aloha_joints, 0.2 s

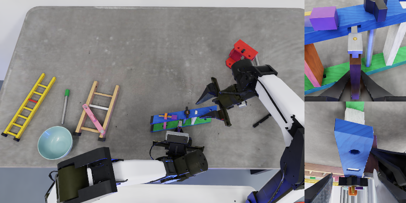R joints 8 103 76 -63 -45 86, 309 -140 122, -12 69 -71, -98 -18 0, 46. L joints -74 117 63 0 -54 -47, 257 -73 52, 85 -11 -51, -12 -99 0, 9. Camera 13 15 839, 41 1 -91, 2 -100 0
[-1.295, 2.037, 1.108, 0.001, -0.935, -0.825, 0.10, 0.135, 1.801, 1.334, -1.101, -0.788, 1.507, 0.52]

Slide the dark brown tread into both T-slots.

[-1.295, 2.034, 1.101, 0.023, -0.936, -0.819, 0.00, 0.146, 1.801, 1.316, -1.071, -0.789, 1.524, 0.53]
